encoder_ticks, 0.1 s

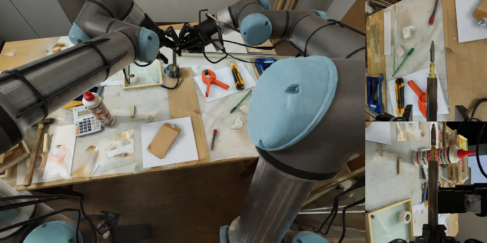R joints 88 -62 84 -101 -31 -12, 643 40 249, -8 86 -50, -4 50 86, 12. L joints 67 -73 95 -130 -120 -33, 598 53 250, 5 -57 -82, -8 82 -57, 55. Camera 65 -13 766, 46 3 -89, 4 -100 -2
3054,1346,3007,894,1696,1908,12,2811,1213,3134,570,679,1676,55

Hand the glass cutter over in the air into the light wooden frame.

3056,1345,3006,893,1696,1910,0,2811,1213,3134,571,679,1676,51
